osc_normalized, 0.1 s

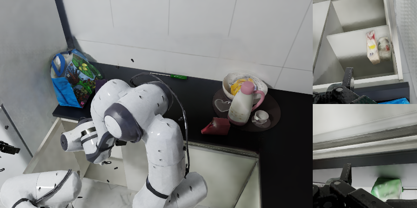R 418 25 20, 61 -55 -57, 64 77 -6, 88. L 206 451 166, 44 -17 -88, 34 94 -1, 88. Camera -384 -193 1058, 70 5 -71, 6 -100 0

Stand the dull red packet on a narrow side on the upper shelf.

[-0.011, -0.084, 0.031, 0.000, -0.004, -0.034, -1.00, 0.000, 0.000, 0.000, 0.000, 0.000, 0.000, -1.00]
